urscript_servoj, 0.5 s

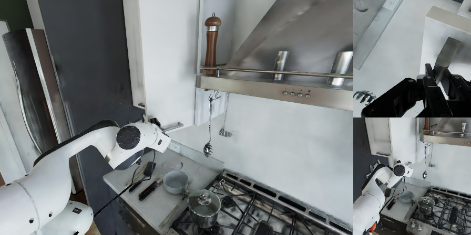R joints 37 -65 -42 -154 2 158 26, 470 -7 532, 76 53 -38, 10 48 87, 16. Camera 23 -592 889, 64 68 -36, 73 -68 0
servoj([0.6440, -1.1424, -0.7292, -2.6830, 0.0398, 2.7504, 0.4602])
rq_move(210)

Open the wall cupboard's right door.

servoj([0.7646, -1.2508, -0.9435, -2.5163, 0.0068, 2.5167, 0.1961])
rq_move(254)
